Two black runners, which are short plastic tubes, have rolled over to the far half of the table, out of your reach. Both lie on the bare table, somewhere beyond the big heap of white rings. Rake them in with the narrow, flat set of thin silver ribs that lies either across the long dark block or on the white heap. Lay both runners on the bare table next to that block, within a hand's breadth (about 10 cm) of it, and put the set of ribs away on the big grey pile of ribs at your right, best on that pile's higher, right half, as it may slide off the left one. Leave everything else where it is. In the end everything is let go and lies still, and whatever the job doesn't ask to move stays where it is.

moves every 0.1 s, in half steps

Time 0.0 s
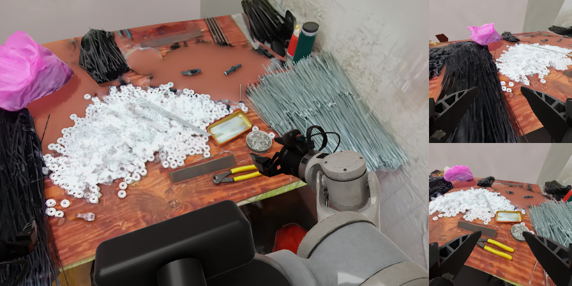C556 R538673362452557567581499559083e567665248 L395675308490558581599502512083e451663201

R475512523499494497491
R448524546495488496492
R422532566494480494484
R409538579494476494487
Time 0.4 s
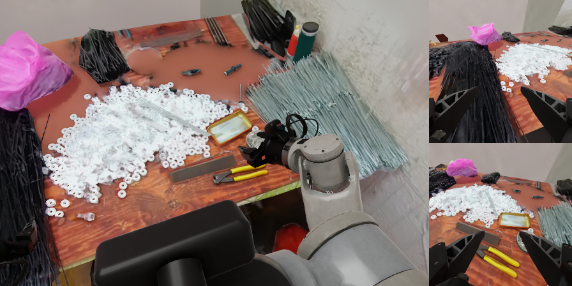C556 R526679372447561559574499567067e569666262 L395675308490558581599502512083e451663201

R396544593492474493478
R391548602491472490484
R396544597491472490490
R405542590491472490500e450472633
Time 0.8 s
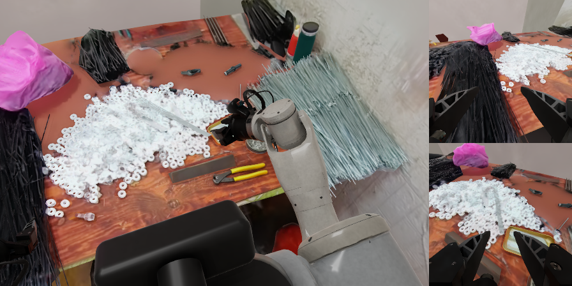C556 R506689391441568544560499580048e565665289 L395675308490558581599502512083e451663201

R430548569494480492500e448476594
R447552549495486496500
R475538523497494497500
R493512508
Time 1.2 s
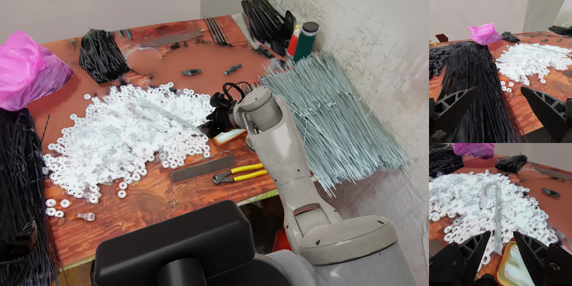C556 R497697399440571537553500585047e558661301 L395675308490558581599502512083e451663201

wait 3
R497502501
R496506501
R496508501
R496510501
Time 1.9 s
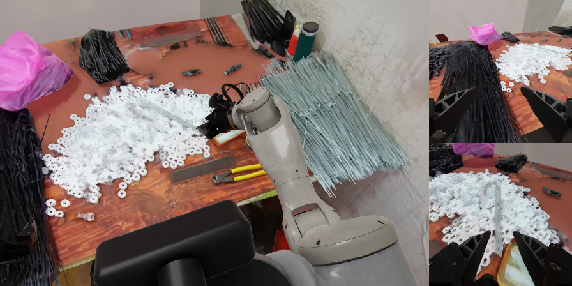C556 R496698399440571538553499585047e557661301 L395675308490558581599502512083e451663201

R495510502499498502500
R496506501
R496504501
R494506500
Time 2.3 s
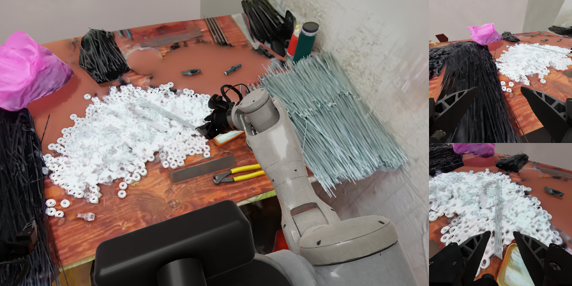C556 R496699399439570537552500585047e557661302 L395675308490558581599502512083e451663201

R496508501
R496508501
R496508501
R496506501
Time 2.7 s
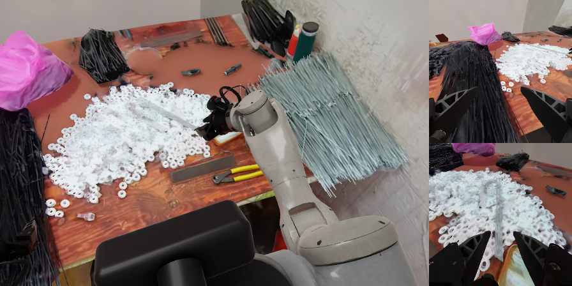C556 R495701400439570537552500585047e556661302 L395675308490558581599502512083e451663201

R498506499
R498506499
R498510499
R498510499
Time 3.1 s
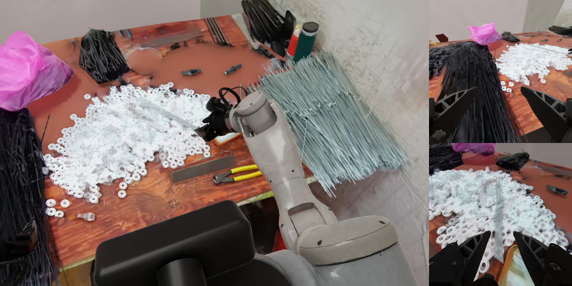C556 R494702400439570537552500585047e556662302 L395675308490558581599502512083e451663201

R501510498498500499495
R500510500500500500495
R500508500
R501508498
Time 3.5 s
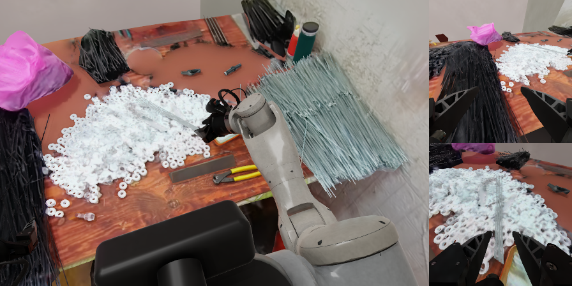C556 R494704400439570537552500586043e555662301 L395675308490558581599502512083e451663201

R501512498
R501514498
R501512498
R501508498498500499460
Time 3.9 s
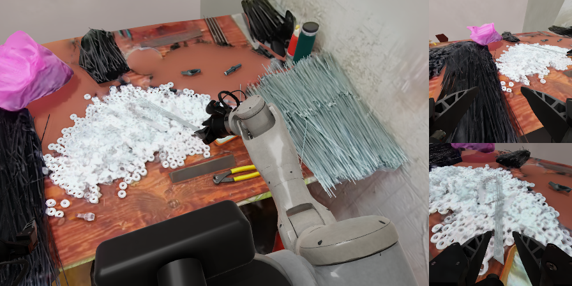C556 R494706400439570537552500586036e555662301 L395675308490558581599502512083e451663201

R501504498498500499460
R501502498500500500472
R500500500500500500484
R500500500500500500484
R500500500500500500484
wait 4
R500488500
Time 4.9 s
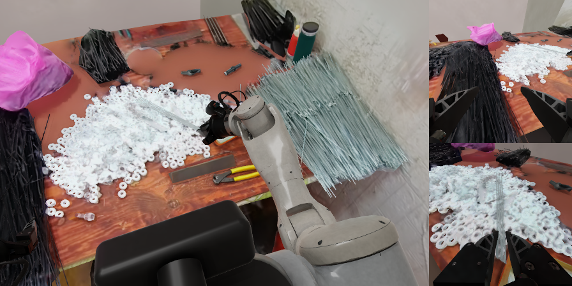C556 R494706400440571537552500586016e555662301 L395675308490558581599502512083e451663201

R500476500
R500450500
R503434503
R501452504
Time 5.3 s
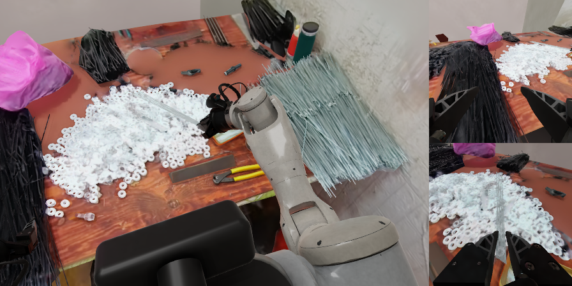C556 R494697399440571537552500585016e556661302 L395675308490558581599502512083e451663201

R501482503
hold
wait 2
R508480520515492493490
R515462541532484486490
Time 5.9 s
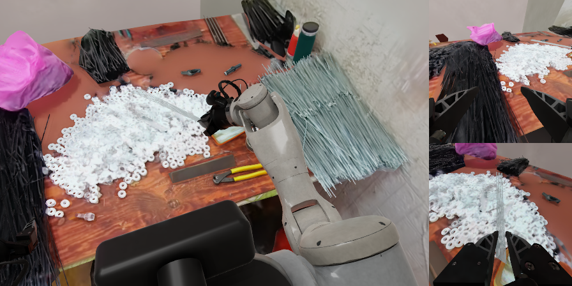C556 R495694402440570540548492587016e558660304 L395675308490558581599502512083e451663201

R516446556542482483490
R515444556542480483490
R512434557545478480490
R514428562550478479490
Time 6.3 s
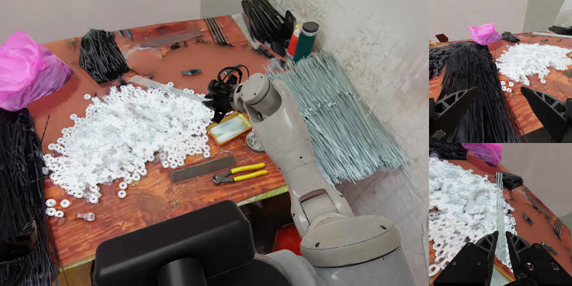C556 R498682414443563552531458585016e563656308 L395675308490558581599502512083e451663201

R507414564555476477490
R507404566558474473490
R502390562562470473490
R500382561567470470490
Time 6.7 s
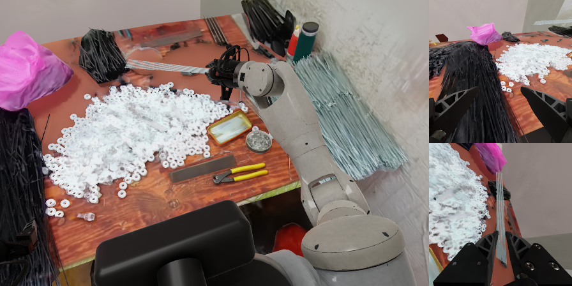C556 R499665425441550564507425566016e567650314 L395675308490558581599502512083e451663201

R492372552572468470490
R488366547574466469490
R501406534561464451490
R514448522548468436490
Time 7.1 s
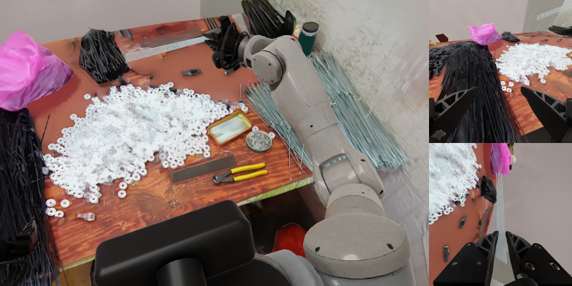C556 R498642434435534568471406519016e571641321 L395675308490558581599502512083e451663201

R526464524545470431490
R528466524543470430490
R536468530541472432490
R536464530539472435490
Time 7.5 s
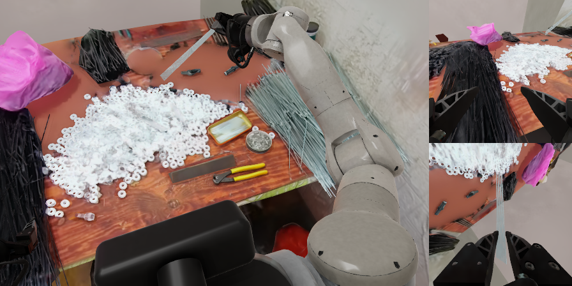C556 R504635439441546567424439476016e576627327 L395675308490558581599502512083e451663201

R540462531535474440490
R538462532534476444490
R538478532531478447490
R536494531528480450490
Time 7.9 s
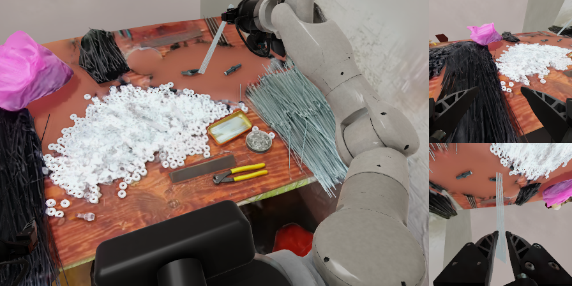C556 R511630445449552569415482451016e577616331 L395675308490558581599502512083e451663201

R534526529526482456490
R533548528524484460490
R531568526522486461490
R529568525521486463490
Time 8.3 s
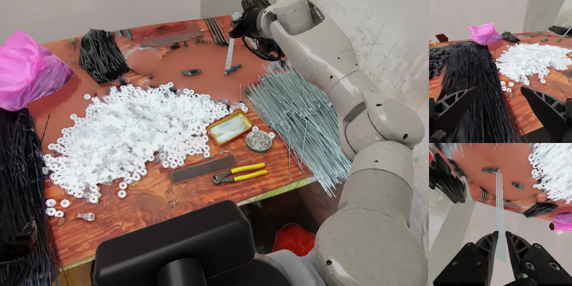C556 R518640451457553573421517441016e577613331 L395675308490558581599502512083e451663201

R518542515510492478490
R503512503502498494490
R496492501
R497496501
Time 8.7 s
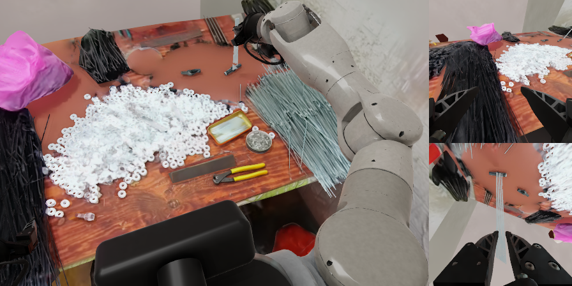C556 R519644452458553573424524439016e577613332 L395675308490558581599502512083e451663201

hold
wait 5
R491502490499498502490
R483506481501496503490
R488524485
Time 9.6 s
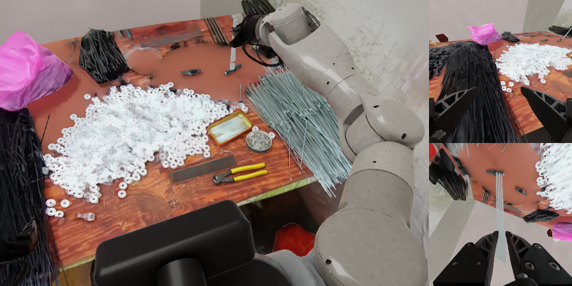C556 R517644450457552573425523439016e578613331 L395675308490558581599502512083e451663201

R498542495
R484534509498512499490
R468520520498524499490
R447504526500528500490
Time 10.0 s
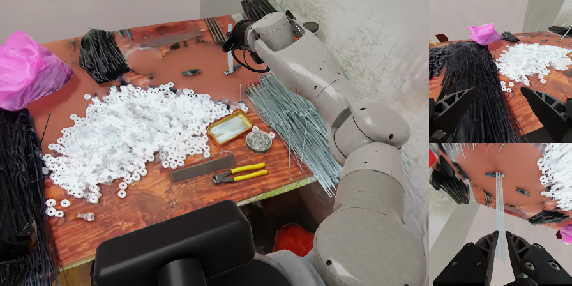C556 R513649453466552578418524448016e571617333 L395675308490558581599502512083e451663201

R453504532500532500490
R455500531501532503490
R464496532501532504490
R476498528502532507490
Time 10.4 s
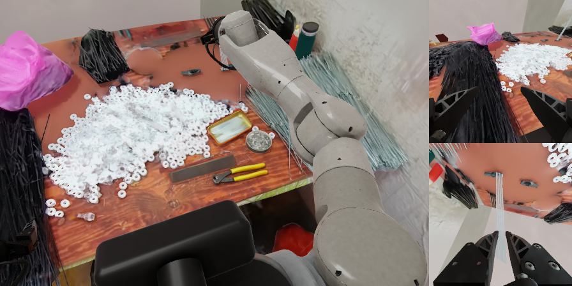C556 R505650460484551584408522469016e555619336 L395675308490558581599502512083e451663201

R486496523505532510490
R490498522505532510490
R486498521505530510490
R490496511502518505490
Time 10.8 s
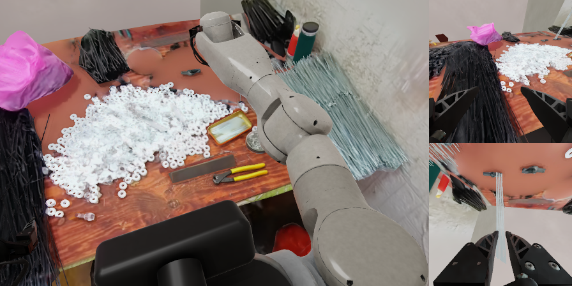C556 R502650464499548588402517490016e540618337 L395675308490558581599502512083e451663201

hold
R506498502
hold
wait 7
R506468502
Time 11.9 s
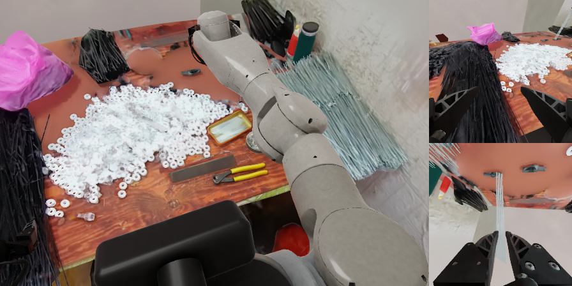C556 R503649464501548588402517491016e539617337 L395675308490558581599502512083e451663201

R509438505
R540452518509496503490
R567490525516492503490
R571534520509496499490
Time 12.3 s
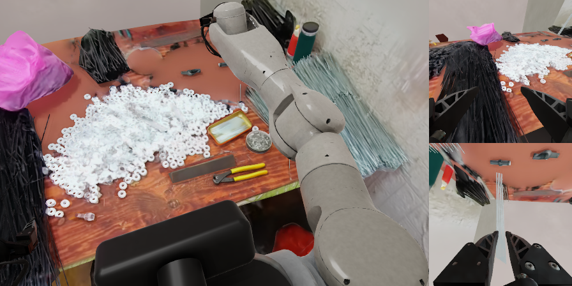C556 R510642467497543590402516490016e546616337 L395675308490558581599502512083e451663201

R540546512504496499490
R513542500502502501490
R511544493499512502490
R493524483500524506490
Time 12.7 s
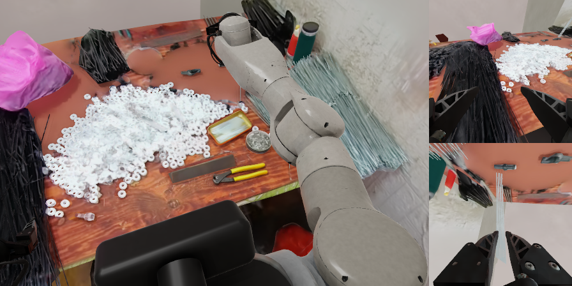C556 R515650468502540591401515496016e546620336 L395675308490558581599502512083e451663201

R490510475499534510490
R484500473500534513490
R486500472502534513490
R497502472503534516490
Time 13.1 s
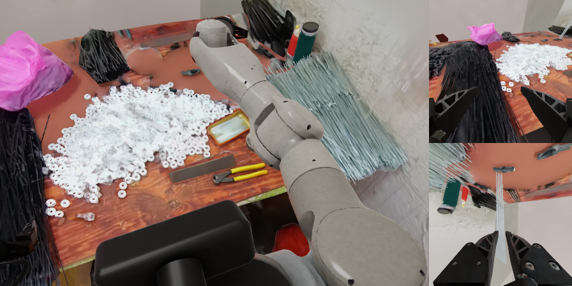C556 R514649462522540589403507522016e537621335 L395675308490558581599502512083e451663201

R498500470505532521490
R503500472504528525490
R501500473502526526490
R485498476501518515490
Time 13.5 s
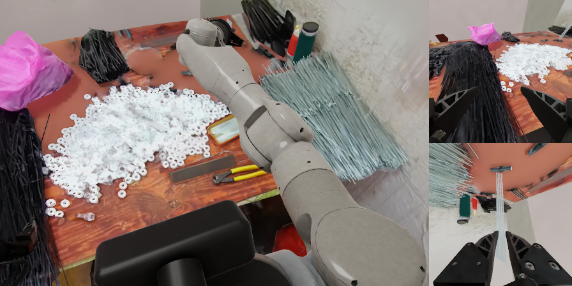C556 R514649456534543584409491541016e532622334 L395675308490558581599502512083e451663201

R465500477500508506490
R477500488
R492500497
hold
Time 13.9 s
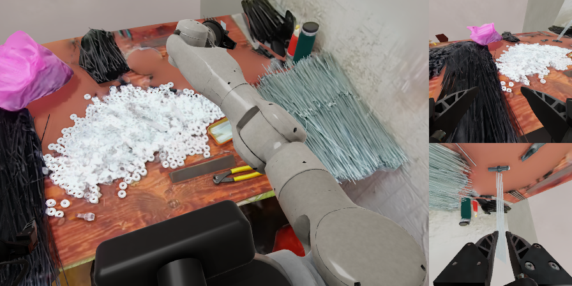C556 R510649454535543583410490543016e529621334 L395675308490558581599502512083e451663201

hold
hold
hold
R485502501504494501490
R472506503508490501490
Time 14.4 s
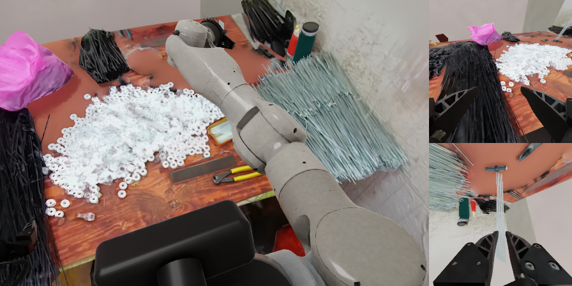C556 R509648454533543584410488542016e529622334 L395675308490558581599502512083e451663201

R470506502499488496490
R474504502490488492490
R461496497491482484490
R452500492491478476490
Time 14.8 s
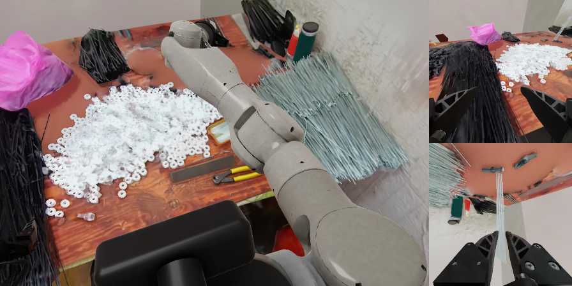C556 R501649454527544586405498531016e528621333 L395675308490558581599502512083e451663201

R452502492490476475490
R460500494489476477490
R473498499486476478490
R478500501484474478490
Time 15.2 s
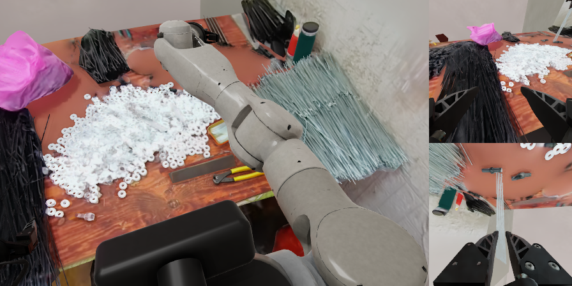C556 R492650453518549585402516512016e529620334 L395675308490558581599502512083e451663201

R492496487489472483490
R501498473492470487490
R508506458496466492490
R509506450499462497490
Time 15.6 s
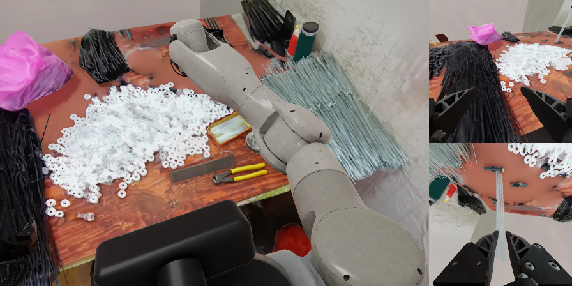C556 R493649447502552585404523488016e544624335 L395675308490558581599502512083e451663201

R518506449498462499490
R518504449500462500490
R513504469501480498490
R506506487
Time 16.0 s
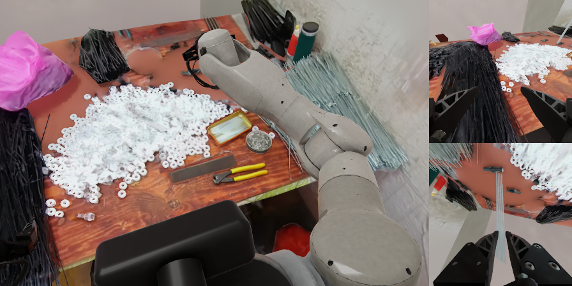C556 R496649440486552584408524470016e562627332 L395675308490558581599502512083e451663201

R497504497
R501504498
R501504498
R501504498
R501504498
R501504498
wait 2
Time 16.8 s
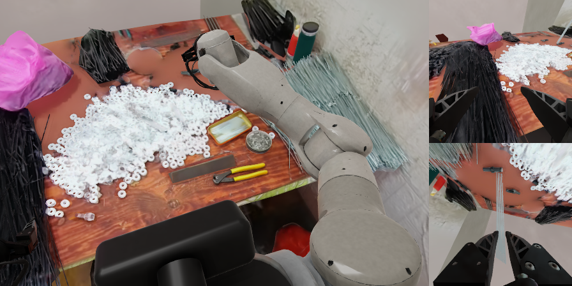C556 R495650439486552584408524470016e562627332 L395675308490558581599502512083e451663201

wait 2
R521502501500488500490
R542502502500478500490
R555498487501476498490
R536498462500474500490
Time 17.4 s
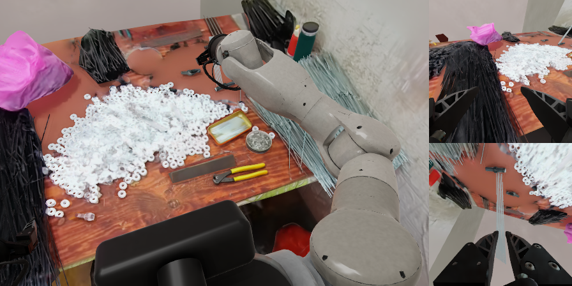C556 R501650438475553581412524458016e573624330 L395675308490558581599502512083e451663201

R531498454502470501490
R535502455502466501490
R541502461501464498490
R542502464501464498490
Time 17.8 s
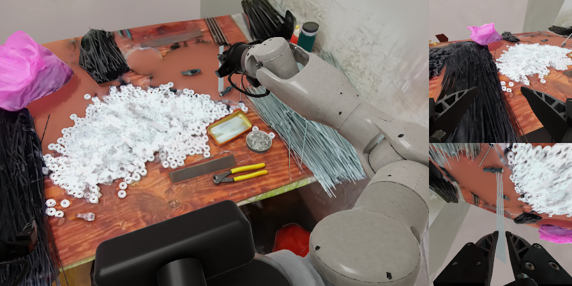C556 R509651428453552571428523435016e590618322 L395675308490558581599502512083e451663201

R546498471500466500490
R548496478500466500490
R554496485501466498490
R556496485501466498490
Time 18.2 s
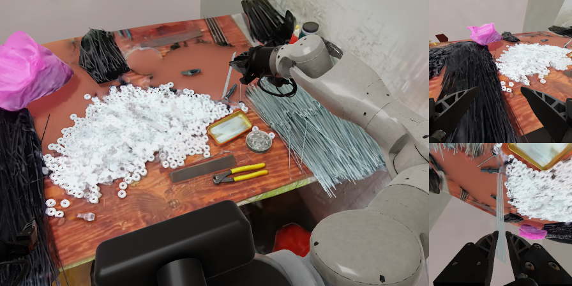C556 R517651422436553555448523418016e597613317 L395675308490558581599502512083e451663201

R561496489502468501490
R564496493502468501490
R542498500501484498490
R516496508
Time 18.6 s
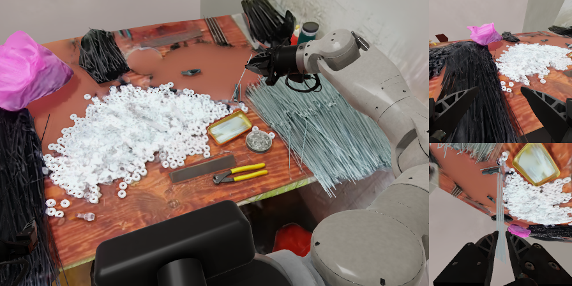C556 R526651420427553544463524410016e597612317 L395675308490558581599502512083e451663201

R497496501
R497496501
R497496501
hold
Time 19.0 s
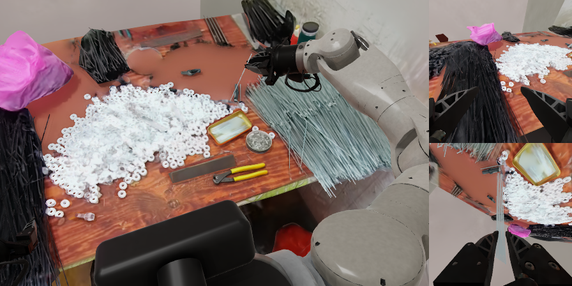C556 R526650420427553544463524410016e597612317 L395675308490558581599502512083e451663201

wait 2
R497464503
R494430506
R471426515502510505490
R454448524502522505490
